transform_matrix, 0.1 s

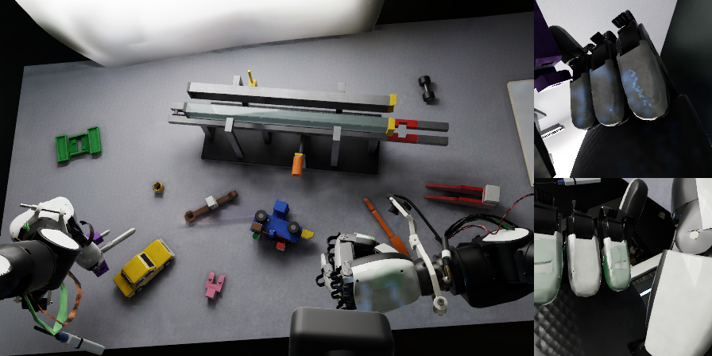R 237 -6 127, -4 35 -93, 50 -80 -32, 29, tips 48 100 69, 50 47 74, 23 76 8, 36 74 -7, 49 74 -22. L 213 412 102, 5 -41 -91, 59 75 -30, 17, tips 27 -100 62, 26 -57 65, 13 -81 3, 28 -79 -10, 44 -78 -23. Camera 142 22 852, 28 12 -95, 7 -99 -11
right matrix: 0.865 0.501 -0.035 0.237 0.479 -0.803 0.354 -0.006 0.149 -0.323 -0.935 0.127; gripper: 0.029; thumb: 0.048 0.100 0.069; index: 0.050 0.047 0.074; middle: 0.023 0.076 0.008; ring: 0.036 0.074 -0.007; little: 0.049 0.074 -0.022
left matrix: -0.809 0.586 0.052 0.213 0.518 0.751 -0.410 0.412 -0.279 -0.305 -0.911 0.102; gripper: 0.017; thumb: 0.027 -0.100 0.062; index: 0.026 -0.057 0.065; middle: 0.013 -0.081 0.003; ring: 0.028 -0.079 -0.010; little: 0.044 -0.078 -0.023

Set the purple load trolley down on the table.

right matrix: 0.852 0.502 -0.149 0.241 0.517 -0.760 0.394 0.012 0.084 -0.413 -0.907 0.148; gripper: 0.027; index: 0.050 0.048 0.074
left matrix: -0.808 0.588 0.030 0.222 0.491 0.702 -0.516 0.395 -0.325 -0.402 -0.856 0.108; gripper: 0.000
